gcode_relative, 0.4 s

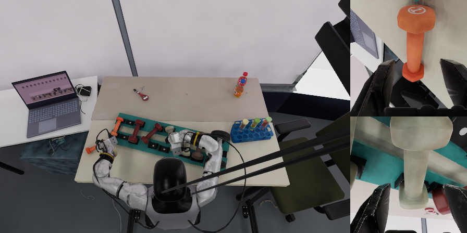R 343 -10 102, 44 8 -90, -23 97 -2, 59. L 329 426 57, 37 53 -77, -72 -36 -59, 51. Camera -126 -12 1092, 53 -2 -85, -4 -100 -1

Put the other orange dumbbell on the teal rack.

T1 G91 G1 X0.0 Y0.0 Z0.0 A0.0 B0.0 C0.0 S59.5
T2 G91 G1 X14.0 Y24.9 Z-25.5 A0.1 B0.0 C1.1 S42.0
